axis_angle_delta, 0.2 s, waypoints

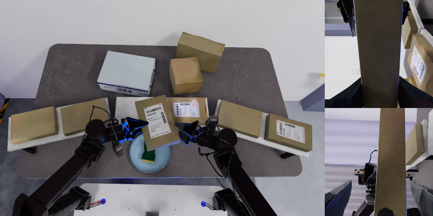R 251 -83 293, 34 94 2, 3 1 -100, 77. L 268 32 281, 28 -96 -1, -2 1 -100, 35. Camera -13 0 1041, 42 -4 -91, 0 -100 4

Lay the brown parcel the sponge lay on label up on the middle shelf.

right position: 0.7 -4.0 -0.8; rotation: -0.61 -0.03 -0.79 5.8; gripper: 9.2
left position: 2.6 -1.1 -0.3; rotation: 0.01 0.15 0.99 13.1; gripper: 2.4
